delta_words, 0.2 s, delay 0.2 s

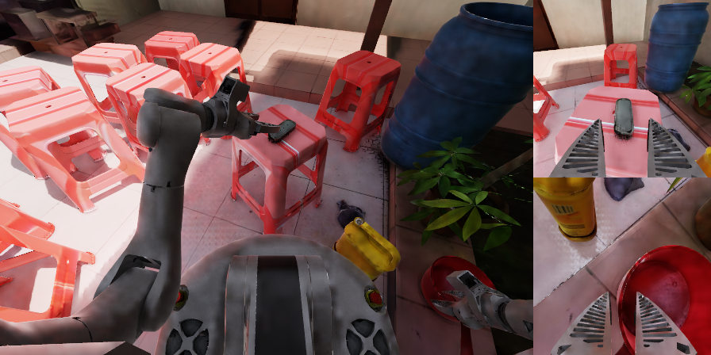R 570 789 141, 10 95 30, 87 -23 43, 40. L 0 403 550, 55 53 65, 76 0 -65, 75. Base. Head 0 50. Camera 881, 0 77 64, 100 0 0

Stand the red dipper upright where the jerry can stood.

R left 1 down 1 near 3 tipaway 0 open 2 L tipaway 0 open 1 B500500500
